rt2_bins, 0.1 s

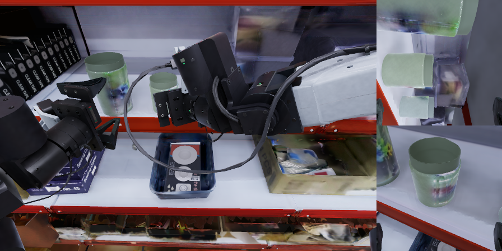R 297 29 102, 83 37 -41, 41 -91 1, 98. L 259 186 115, 97 -26 0, 1 4 100, 98. Camera -73 6 332, 77 2 -64, 2 -100 0

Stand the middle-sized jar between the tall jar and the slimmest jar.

1 128 128 128 128 128 128 1 128 128 128 128 128 128 0
